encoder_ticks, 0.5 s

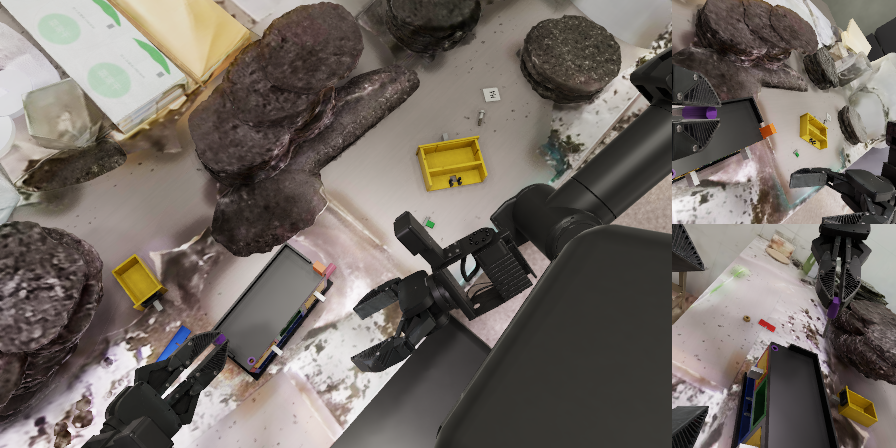R joints -30 -65 97 -129 -79 -10 -8, 214 7 183, 31 83 -47, 45 -56 -69, 108. L joints -61 75 -100 -104 22 -27 -26, 339 141 238, 13 -86 -50, -92 7 -37, 14. Camera 178 68 946, 22 -23 -95, -72 -69 0
1704,1307,3148,585,1146,1932,1960,108,1358,2903,914,870,2296,1735,1755,14

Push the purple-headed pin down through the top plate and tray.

1704,1307,3148,585,1146,1932,1960,108,1438,2866,873,960,2511,1628,1686,0
